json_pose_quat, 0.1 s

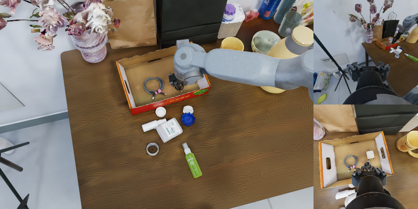R 599 -117 42, 24 -3 -97, -12 -99 0, 31. L 309 457 217, 76 -30 -58, -39 -92 -3, 102. Camera 103 96 1047, 40 -10 -91, -24 -97 0
{"right": {"position": [0.599, -0.117, 0.042], "rotation": [0.009, 0.991, -0.060, 0.121], "gripper": 0.031}, "left": {"position": [0.309, 0.457, 0.217], "rotation": [0.079, 0.870, -0.182, 0.451], "gripper": 0.102}}

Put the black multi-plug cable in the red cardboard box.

{"right": {"position": [0.599, -0.116, 0.026], "rotation": [0.009, 0.991, -0.061, 0.121], "gripper": 0.024}}
